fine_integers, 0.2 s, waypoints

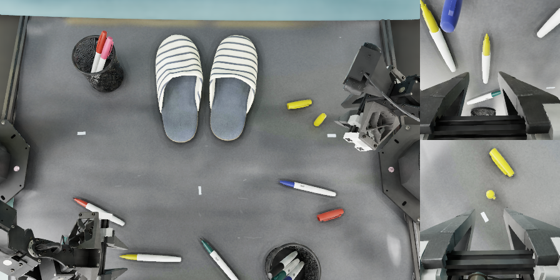R 100 -270 105, 21 42 -88, 89 -45 0, 31. L -179 148 61, -2 -43 -90, 100 0 -2, 31. Camera -159 -21 784, 28 1 -96, 2 -100 -1
9956,-27003,10463,-24055,-14798,-6019,3081,-17876,14803,6103,19828,19868,-4725,3114

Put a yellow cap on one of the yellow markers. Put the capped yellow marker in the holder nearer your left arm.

10247,-27090,9896,-24279,-14683,-5865,3098,-17995,14543,6292,20100,19482,-4538,3176
